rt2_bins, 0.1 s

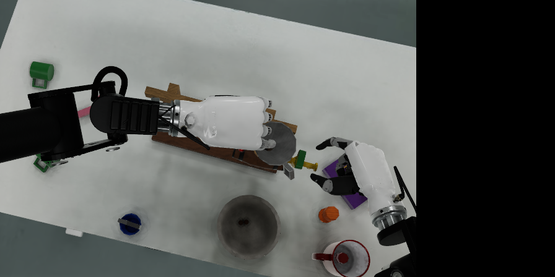R 413 -142 145, -2 93 -37, 100 5 6, 45, tips -57 128 164, -65 192 181, -59 123 127, -78 125 114, -99 131 105. L 404 -27 213, 6 -46 -89, 17 -87 46, 0, tips 5 128 195, 8 163 198, 20 129 150, 41 136 144, 62 141 138. Camera 199 -2 1002, 23 7 -97, 28 -96 0

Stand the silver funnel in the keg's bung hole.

0 128 128 128 128 128 128 65 128 128 128 128 128 128 128 128 128 128 128 128 128 128 128 128 130 126 122 127 128 255 128 128 128 128 128 128 128 128 128 128 128 128 128 128 128
